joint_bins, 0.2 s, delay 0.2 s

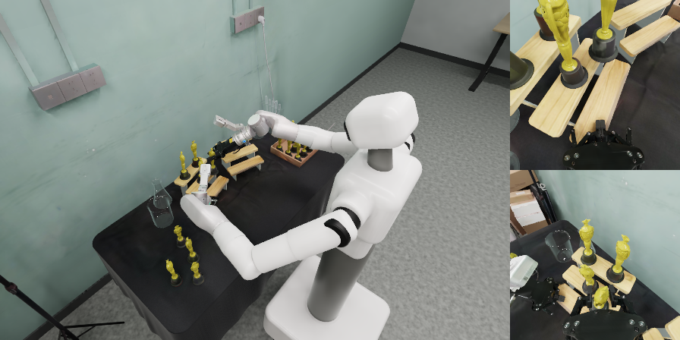R joints 62 6 -46 -54 32 43 21, 668 71 224, 56 63 -54, 74 -67 -1, 29. L joints -47 34 45 -61 -23 31 -46, 603 172 71, 44 -56 -70, -79 -61 -1, 0. Camera -118 752 1115, 45 -57 -69, -78 -62 0

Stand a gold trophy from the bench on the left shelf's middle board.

129 127 127 133 128 125 129 0 128 128 128 128 128 128 128 0
